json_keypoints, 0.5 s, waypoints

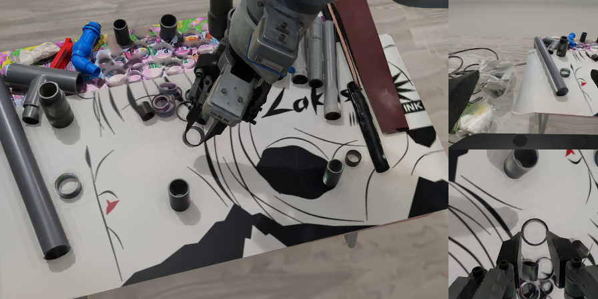R 554 -36 57, 12 43 -89, 73 58 37, 25. L 415 320 217, 91 -28 -30, -29 -96 2, 101. Camera 221 154 705, 39 -27 -88, -57 -82 0
{"right": {"points": [540.5, -88.3, 164.4, 537.8, -49.6, 48.6, 570.9, -23.4, 65.5]}, "left": {"points": [305.7, 353.7, 252.2, 398.0, 262.2, 217.5, 432.7, 378.5, 215.6]}}

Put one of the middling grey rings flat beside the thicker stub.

{"right": {"points": [561.3, -59.9, 133.3, 527.5, -2.4, 31.4, 568.2, 4.9, 30.4]}}
